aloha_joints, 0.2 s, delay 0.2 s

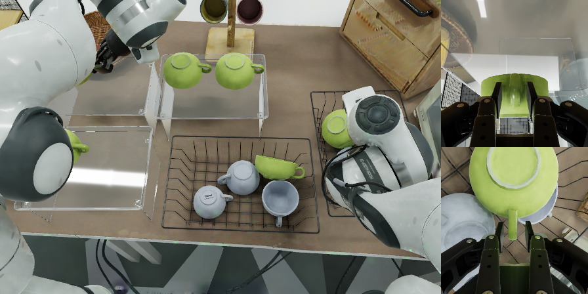R joints -33 -25 48 -158 -9 158 -36, 457 -325 80, 40 -29 -87, 76 -44 49, 30. L joints -11 21 -7 -97 47 94 58, 610 412 161, -5 76 -65, -100 -5 2, 31. Camera -8 4 855, 47 6 -88, 6 -100 -3
[-0.196, 0.361, -0.120, -1.688, 0.819, 1.638, 1.016, 0.35, -0.583, -0.439, 0.834, -2.760, -0.161, 2.761, -0.629, 0.34]

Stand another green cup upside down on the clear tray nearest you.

[-0.206, 0.372, -0.122, -1.662, 0.811, 1.619, 1.019, 0.34, -0.572, -0.445, 0.827, -2.762, -0.140, 2.756, -0.614, 0.00]
